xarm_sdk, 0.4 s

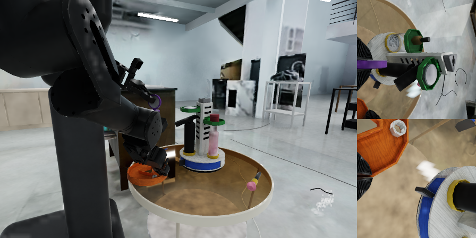R 240 -101 31, 49 38 -79, 61 -79 0, 3. L 289 152 282, 53 -66 -54, -78 -63 0, 10. Camera -2 -698 377, 44 87 -21, 89 -45 1
right.set_servo_cartesian([240.3, -100.9, 31.0, 179.9, -38.1, 37.9])
right.set_gripper_position(26)
left.set_servo_cartesian([288.7, 152.2, 281.8, -179.7, -57.6, -51.3])
left.set_gripper_position(92)

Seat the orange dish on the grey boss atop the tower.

right.set_servo_cartesian([243.7, -105.1, 66.0, 180.4, -38.1, 39.7])
right.set_gripper_position(0)
left.set_servo_cartesian([288.6, 152.1, 281.8, -179.7, -57.6, -51.3])
left.set_gripper_position(0)
